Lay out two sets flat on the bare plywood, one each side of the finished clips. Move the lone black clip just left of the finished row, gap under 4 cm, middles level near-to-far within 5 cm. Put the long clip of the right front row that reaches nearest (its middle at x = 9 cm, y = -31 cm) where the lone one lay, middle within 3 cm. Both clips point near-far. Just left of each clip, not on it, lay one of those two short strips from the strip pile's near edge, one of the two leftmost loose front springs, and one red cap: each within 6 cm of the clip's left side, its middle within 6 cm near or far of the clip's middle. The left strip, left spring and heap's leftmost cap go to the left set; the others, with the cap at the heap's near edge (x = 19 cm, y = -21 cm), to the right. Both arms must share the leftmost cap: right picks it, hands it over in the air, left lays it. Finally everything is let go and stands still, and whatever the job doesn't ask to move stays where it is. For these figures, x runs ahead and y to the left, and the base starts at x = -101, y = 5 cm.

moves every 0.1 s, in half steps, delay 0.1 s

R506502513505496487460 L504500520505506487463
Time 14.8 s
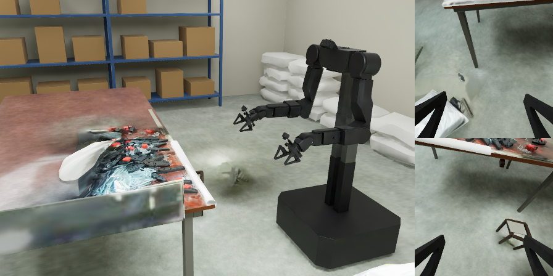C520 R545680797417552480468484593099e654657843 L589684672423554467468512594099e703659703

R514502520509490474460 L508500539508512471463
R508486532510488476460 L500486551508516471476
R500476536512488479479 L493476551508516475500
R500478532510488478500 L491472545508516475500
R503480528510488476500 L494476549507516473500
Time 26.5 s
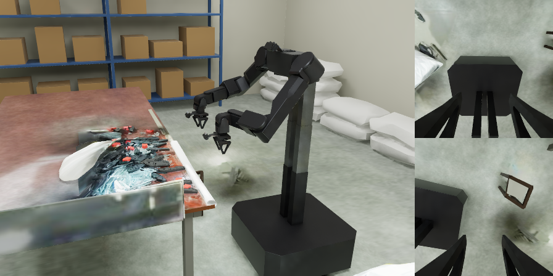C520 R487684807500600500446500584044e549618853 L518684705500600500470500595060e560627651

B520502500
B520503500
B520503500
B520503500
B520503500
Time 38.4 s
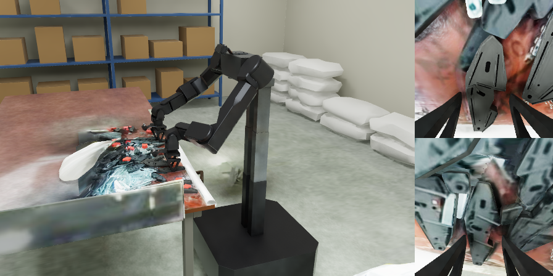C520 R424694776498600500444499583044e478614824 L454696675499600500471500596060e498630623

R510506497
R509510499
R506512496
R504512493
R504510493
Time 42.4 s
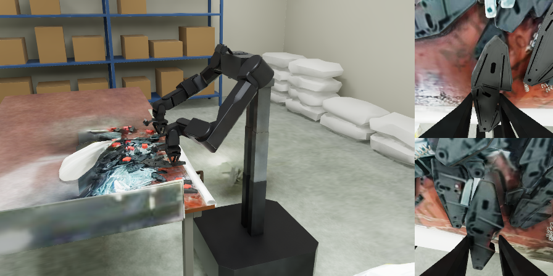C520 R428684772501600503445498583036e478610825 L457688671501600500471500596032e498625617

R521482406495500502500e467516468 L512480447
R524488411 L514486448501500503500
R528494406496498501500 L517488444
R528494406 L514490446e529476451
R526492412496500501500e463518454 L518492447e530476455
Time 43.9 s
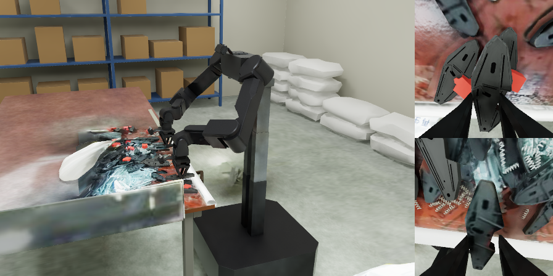C520 R446681715501600499457501590036e456624787 L470686628500600499469500595032e525612587

R516496423499502502500e459486414 L519496445
R513494426501502503500 L517496444
R519500424500504500500 L521500439
R524504424502504501500 L521500438500494500500
R517500425501504503500e480486411 L521500433498492499500
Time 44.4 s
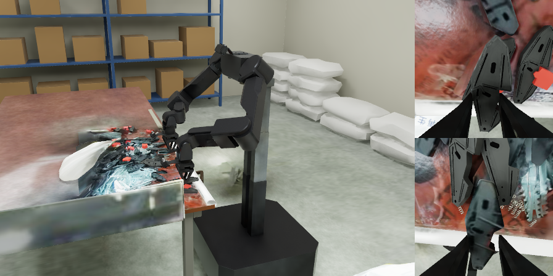C520 R451681699501600499461501592036e451625769 L474685618499600501469499595032e534608582

R514498422501504503500e480480411 L519504432498494499500
R511494425501502504500 L518508434
R515500425499504502500 L518510436498494499500
R514526446 L515522450496494499500
R506540464e515512456 L509532467498494499500
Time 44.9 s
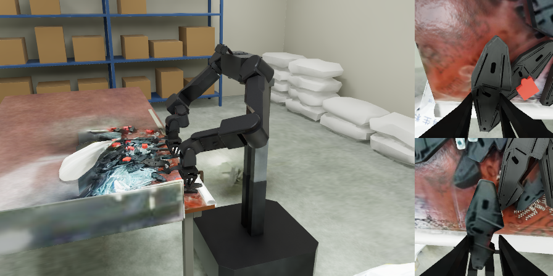C520 R456682679500600498464502593036e451625750 L479687604499600500468499595032e541604579

R506546481504506501500e513512473 L506536481e508522509
R506540494 L504530489
R508534494 L498522493
R508532501 L490516503
R506528502 L489514507
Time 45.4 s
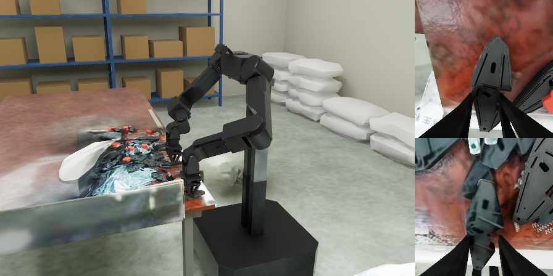C520 R456689677499600500465500594036e453627744 L481692600500600500465500594032e544606579

R504520499 L492514506
R506514496 L496512505
R506514496 L496514505
R506516496 L498518506
R505518498 L498522506
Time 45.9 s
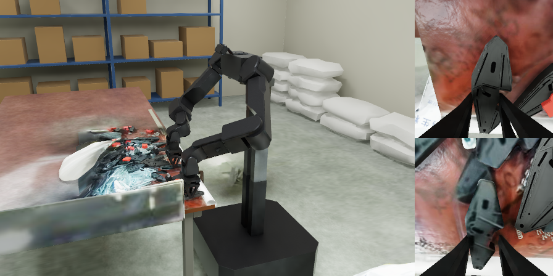C520 R456694677499600500465499594036e455630745 L480694600499600500465500594032e543607580

R505514498 L500518506
R506508496 L500514506
R506502496 L500512506
R506502496 L500512506
R506502496 L502510505
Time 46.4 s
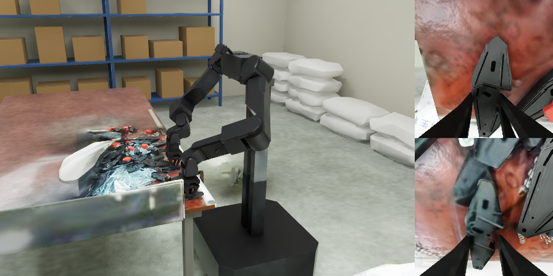C520 R456695677499600501466499594036e456631745 L480695600499600500465500594032e543608580

R506502496 L502508505
R503502497 L503506503
L505506504
L505506504
L505506504
L505506504
L505506504
L505506504
L505506504
L505506504
R500500500500500500514 L505506504501500498514
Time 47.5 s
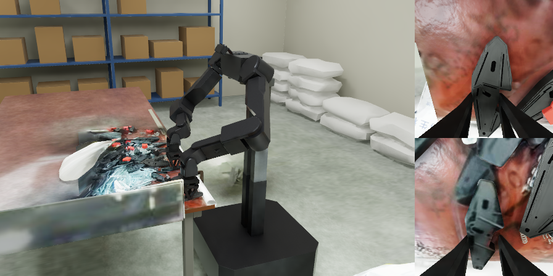C520 R457695677499600500466500594036e456631745 L479695600498600500465499594032e542608580

R500500500500500500510 L505506504501500498512
R500500500500500500507 L503504503500500500508
L493492496
L491490495
L491490495
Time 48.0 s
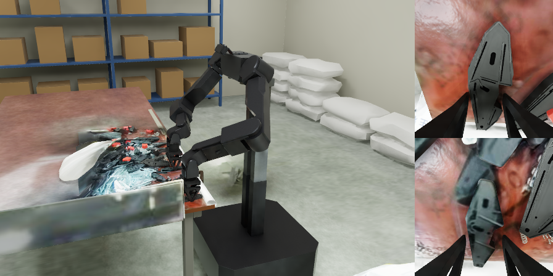C520 R457695677499600500466500594045e456631744 L481697601500600501465499594043e543609581

L491490495
L491490495
R500490500 L489478494
R498478499 L489468494
R497456497 L489446494
R498434495 L490426499
R490446492496494505500 L486436493498502506500
R491474497496494505500 L485458488498502506500
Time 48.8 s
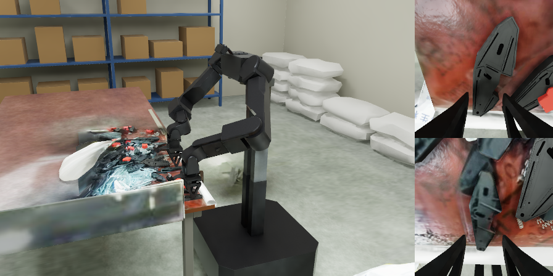C520 R458689676501600500468500595045e454628744 L482692602503600501465500594043e543607580

R496496507 L487476494498502506500
R497496508 L487478494498502506500
R497498508 L487478494
R497498508 L487478494498500506500
R496498507 L491482490
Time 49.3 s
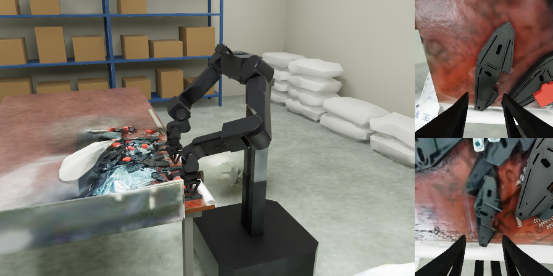C520 R457687676500600500467500594045e452627743 L481690602502600501465500594043e543606579

R499498504 L496488494
L498492495
L496496499
hold
hold
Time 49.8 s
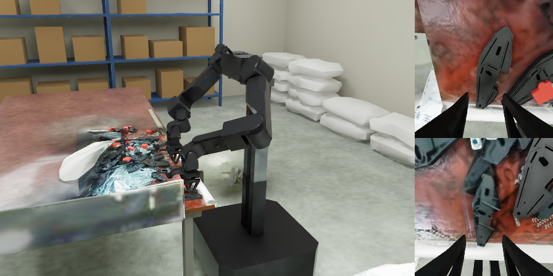C520 R457687677500600500466500594045e452627744 L481688601500600501465500594043e543605579

L479500505500500500494
L461504514500500500494
L449508520500500500488
L447516530503500499488
L452520528501500498488
L456520519499500497488
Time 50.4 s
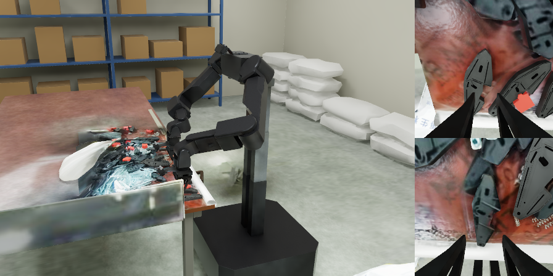C520 R457687677500600500466500594045e452627744 L471687604498600500466499594025e537607581

L466528518501500496488
L476536513501498498489
L494542506499498496492
L502544505499500496495
L506538502
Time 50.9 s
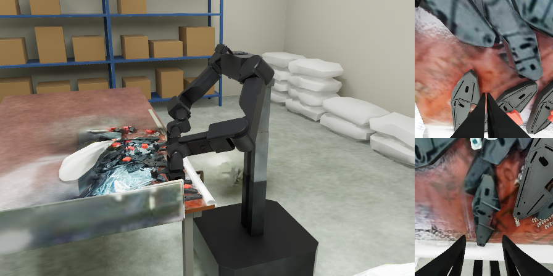C520 R457687677500600500466500594045e452626744 L464690606497600500465499594001e530610584

L508534501
L511530498502498494500
L513526498502498494500
L510522497
L510522495
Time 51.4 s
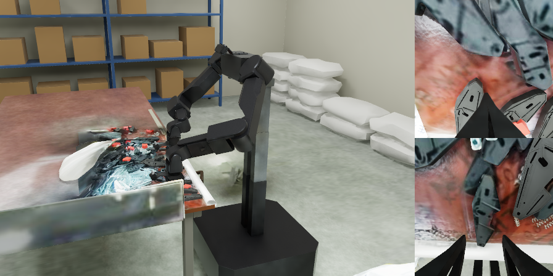C520 R457687676500600500466500594045e452626744 L463693603497600499466500594000e530611585

L511520491
L512518489
L510514495
L509510499
L509496505
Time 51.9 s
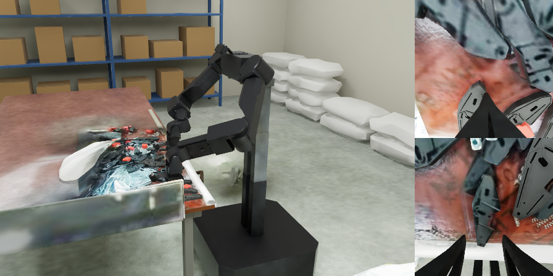C520 R457687676500600500466500594045e452626744 L463694602497600499466500594000e530610585

L508482507
L508468509
L501456509
L499470508e508496494
L500492506
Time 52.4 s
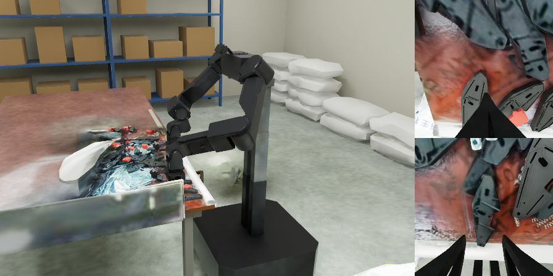C520 R457687676500600500466500594045e452626744 L464687603499600499465501594000e531608583

L502504507
L511514510
L511514510
L511514510
L508510509
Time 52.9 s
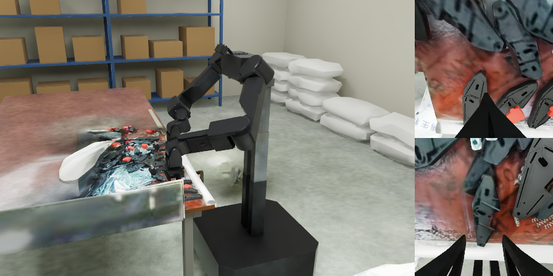C520 R457687676500600500466500594045e452626744 L463686602498600499465500594000e531608583

L502506505
L503504503
L502502501
hold
hold
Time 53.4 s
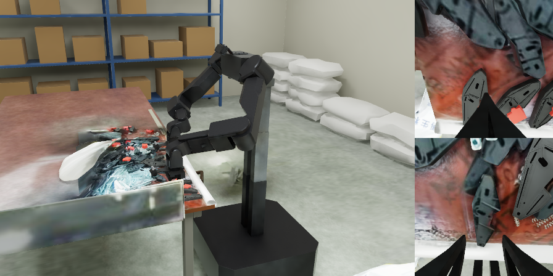C520 R457687676500600500466500594045e452626744 L464687602499600499465500594000e532609583

hold
L501506511
L499510521
L500514532
L496516543
L496520537
L498524525
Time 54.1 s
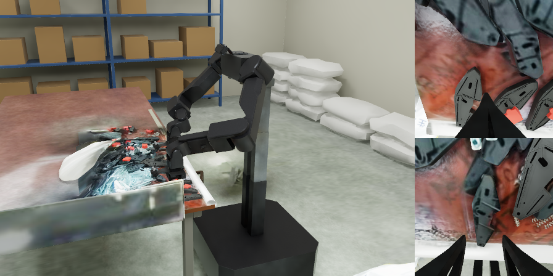C520 R457687676500600500466500594045e452626744 L464689607499600500464500593000e531611584

L500526513
L500528506
L501530498
L502530494
L501522490
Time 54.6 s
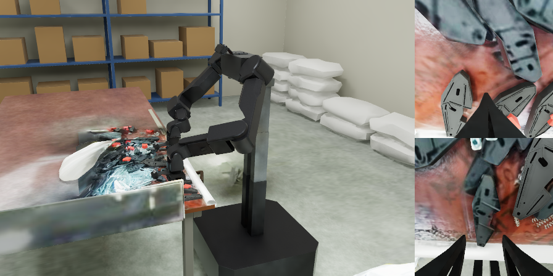C520 R457687676500600500466500594045e452626744 L464693608498600500465499594000e530613586

L502514488
L501508485
L500506481
L500504477
L501502473
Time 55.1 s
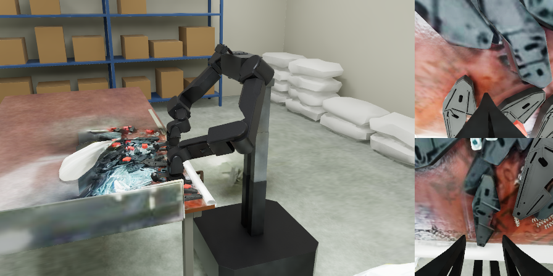C520 R457687676500600500466500594045e452626744 L464695607499600501466499594000e530614586

L498500474
L499500472
L500500475
L500498477
L498498480
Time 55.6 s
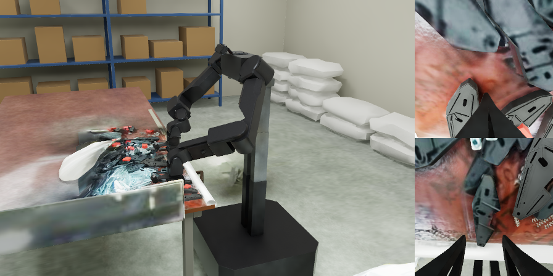C520 R457687676500600500466500594045e452626744 L464696605499600501467499594000e530613586

L500498483
L500498483
L500496483
L501498485
L499498489
L498498495
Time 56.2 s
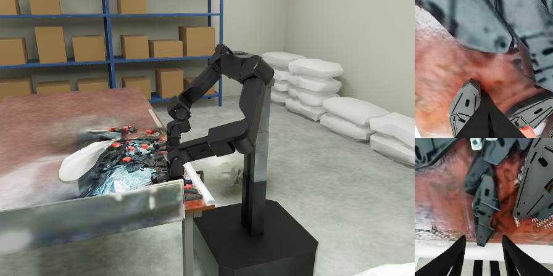C520 R457687676500600500466500594045e452626744 L465697604500600500466500594000e530613586

L496498499
hold
L496496499
hold
hold
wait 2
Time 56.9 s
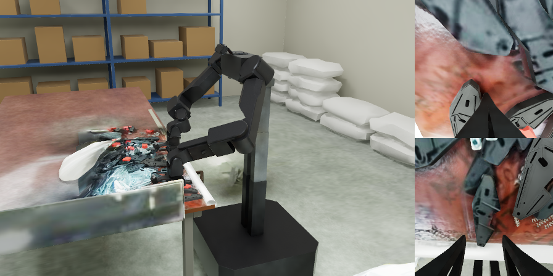C520 R457687676500600500466500594045e452626744 L464696603499600500466500594000e530613586

L501500496
L500500494
L499500489
L500500487
L499500491
L500500494
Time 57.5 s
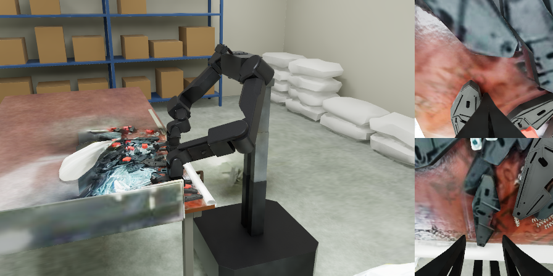C520 R457687676500600500466500594045e452626744 L465696602500600500466500594000e530613586

hold
hold
hold
R483484519 L498492499500500500515
R469466540 L497486501500500500515
R455456552 L498480506500500500511
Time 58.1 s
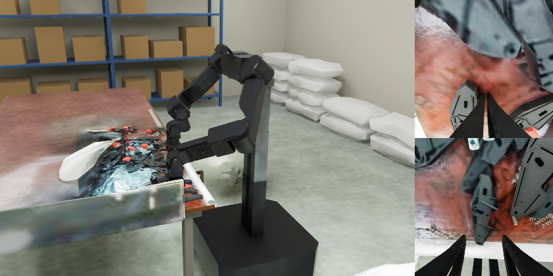C520 R454684680500600500466500594045e450624747 L464696601500600500465500594012e531612585

R472470531 L499486508
R484478528499492497500 L495478515
R483478538499484496500e472456545 L495468515
R461472557500486500500e467442560 L493460514
R446476559501476504500 L493458533
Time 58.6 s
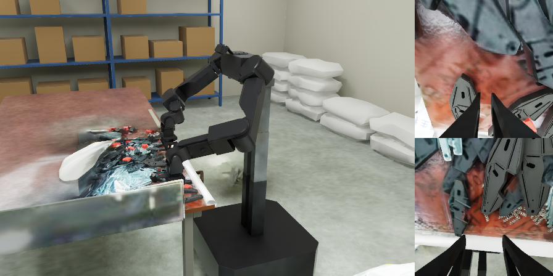C520 R446677691500600500459500591045e444615759 L465691600501600499463501593013e531610584

R461490552500466500500 L491456558
R474502550503468499500 L487468587502506507500
R474502546503474499500 L484484596499504508500
R480500533501478498500 L489498600502506505500
R478502533501478498500e490460528 L489506612504508506500
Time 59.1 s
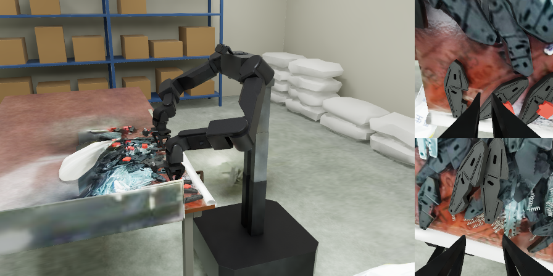C520 R438675701499600499435500576045e440605773 L462683611498600497458502591013e528610585

R476504538503476499500e490456530 L493504606502504505500
R467500539503478503500 L499508601503504503500
R467504539502480501500 L499510606503506503500
R466508543504478501500 L501510606501504503500
R462506542503482503500 L501510602503506503500
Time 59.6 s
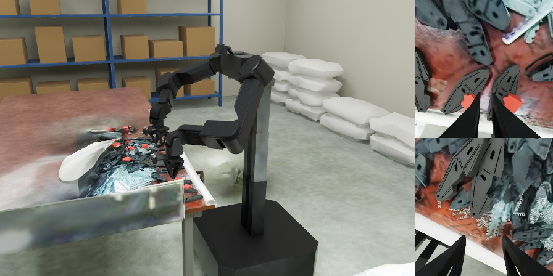C520 R434675707501600498419502559045e439598779 L460683625494600494454503589013e521616591

R460504541503482503500 L501508606505506504500
R462506542502478501500 L503506601501502504500
R463506540504482501500 L503506601503506503500
R459506545503484503500 L502506604503506503500
R462506542502478501500 L500504597501502504500
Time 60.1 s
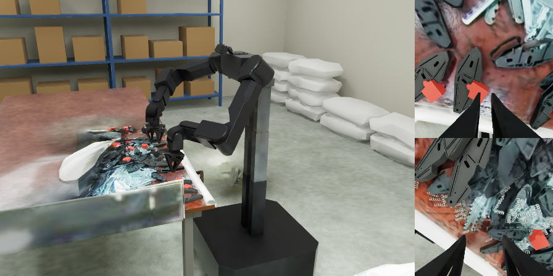C520 R427675716501600497407502537045e439592786 L458683644490599491450502587013e511622602

R462504542504482501500 L502506598503504503500
R458504543503482503500 L498504599503504503500
R460504541503478503500 L499504595501502504500
R462506544504482501500 L500504591501502504500
R459504545504482501500 L498506590501502503500
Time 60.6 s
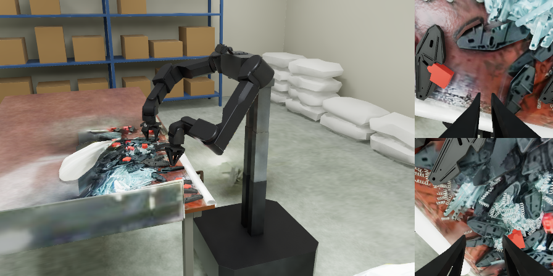C520 R422675724501600498401501517045e440587790 L456683661485598490449501586013e504627614

R459504545503480503500 L507516589501498498500
R460510541503484503500 L514528587501496496500
R473504529504494501500 L513518560504498495500
R474512531504490499500 L507514553503498499500
R483502518500490500500 L498498537
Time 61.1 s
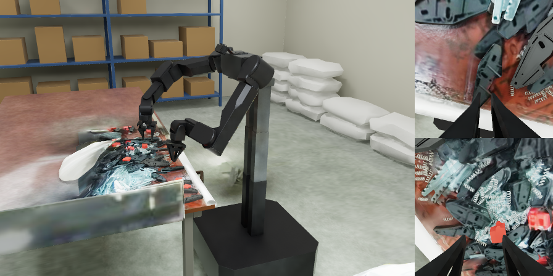C520 R416677732501600498400500497045e440584791 L455685675483598488447501585013e502636630

R482492515 L507494536
R483498513500492500500 L506502551502500501500
R485492514502492501500 L505498540
R473494524504494501500 L510500563503498497500
R485492514502492501500 L507494542
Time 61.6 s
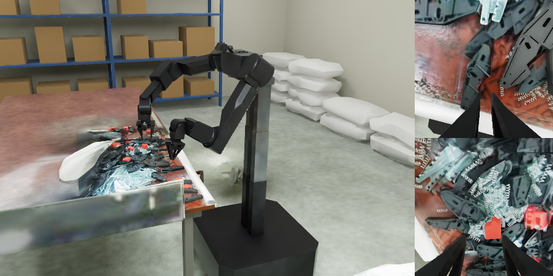C520 R413677735500600498401500489045e439582791 L454685682482597487445501584013e503638636

R478500522504492501500 L507504542
R480506514500484500500 L505512540502500501500
R475514517502488501500e499508491 L509522541
R478516514501492503500e499512491 L515522543
R487518500 L509516529
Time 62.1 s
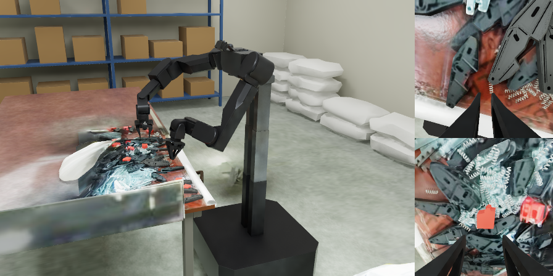C520 R409678741499600499402499479045e439580790 L453687687480597486444501583013e505640643

R502526501 L507514522
R508528496 L510514520
R508528496 L513514524
R506528496 L510512525
R505524498 L509510522
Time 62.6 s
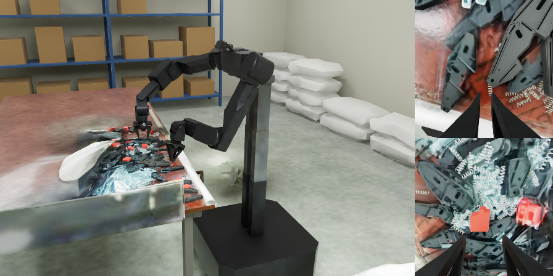C520 R407680741498600498402498478045e439581789 L453690687480597485444501583013e508642645

R508518496 L509506522
R505514498 L509504522
R505512498 L509502522
R505512498 L511500523
R508512496 L511500523
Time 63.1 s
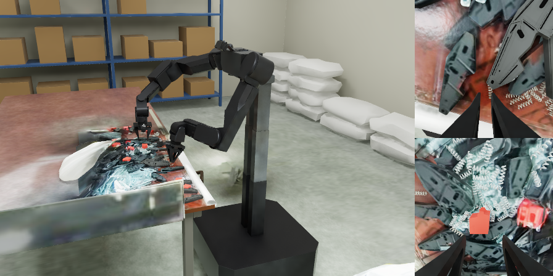C520 R407682741498600498402498478045e439582788 L453691687481597485444501583013e508643646

R506510496 L509500522
R503504499 L508500520
L504498512
L501498504
hold
